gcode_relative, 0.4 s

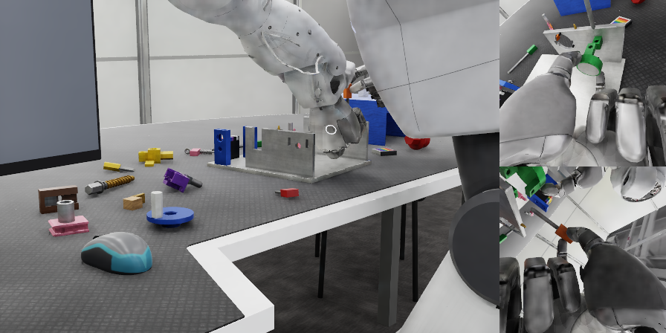R 321 -151 159, 44 81 -39, -86 50 6, 10, tips -46 -88 192, -46 -105 193, -28 -79 94, -8 -80 88, 11 -86 81. L 314 -102 71, 36 -92 -17, -52 -5 -85, 37, tips -51 76 191, -51 126 193, -26 85 90, -5 87 85, 13 92 75. Camera -397 926 251, 67 -72 -20, -73 -68 0

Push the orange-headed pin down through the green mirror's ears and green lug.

T1 G91 G1 X0.0 Y0.0 Z0.0 A0.0 B0.0 C0.0 S0.0
T2 G91 G1 X-0.8 Y-6.9 Z-0.1 A0.5 B1.1 C0.5 S24.1
